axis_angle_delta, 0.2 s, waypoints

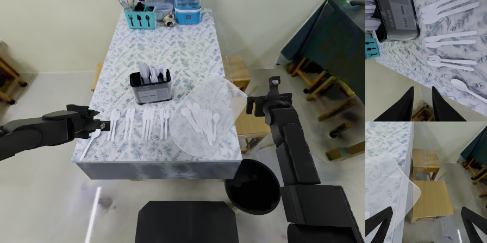R 615 -283 155, 85 -10 -52, -1 -98 17, 99. L 522 333 164, 68 -12 -72, -71 9 -69, 26. Base. Camera 218 25 652, 50 0 -86, 1 -100 0

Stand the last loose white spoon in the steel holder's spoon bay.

right position: 0.0 0.0 0.0
left position: -3.2 2.3 -1.6; rotation: -0.75 0.14 0.65 20.4; gripper: 2.7
base: 0.0 0.0 0.0
